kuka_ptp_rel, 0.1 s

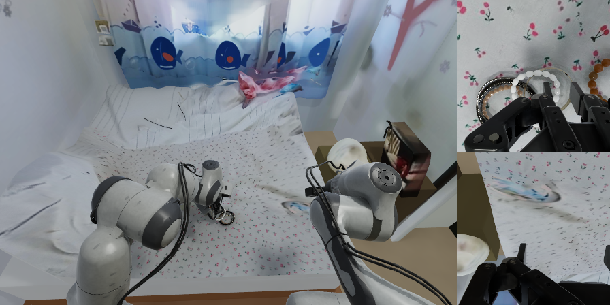R joints -4 -62 -7 -161 -2 128 -8, 354 -356 383, 47 1 -88, 1 100 2, 87. L joints -40 23 11 -126 -11 147 33, 484 44 44, -2 -1 -100, 81 59 -3, 27. Camera -115 -17 1072, 70 -1 -71, 0 -100 1

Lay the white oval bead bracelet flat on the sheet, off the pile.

L: PTP_REL {A1 -0.03, A2 0.01, A3 0.04, A4 0.03, A5 -0.09, A6 -0.11, A7 0.07}
L: GRIP(25.8)
